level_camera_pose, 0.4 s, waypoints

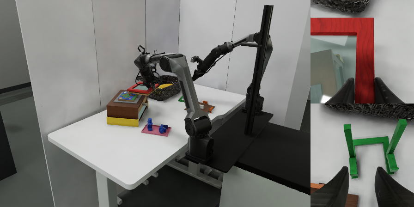R 247 473 1545, -50 82 28, 49 0 87, 28. L -16 473 1377, 23 81 54, 93 -1 -38, 19. Camera 636, 0 38 92, 100 -1 0
R562618636450582528549500587028 L496618594523581554593499462019

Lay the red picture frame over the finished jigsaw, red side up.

L483615586516581557597499474006
